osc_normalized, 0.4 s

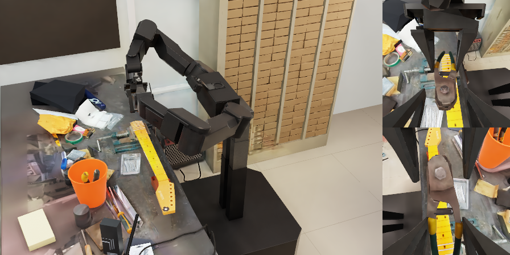R 459 -54 242, 10 70 -71, 99 -14 1, 43. L 462 7 274, -4 -79 -62, -100 7 -2, 52. Base. Camera 770 1609 1267, -26 -78 -56, -95 32 0

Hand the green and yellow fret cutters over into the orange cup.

[0.007, -0.003, 0.000, 0.004, 0.004, -0.010, 1.00, -0.002, -0.006, -0.011, 0.010, -0.007, -0.006, 1.00, 0.000, 0.000, 0.000]
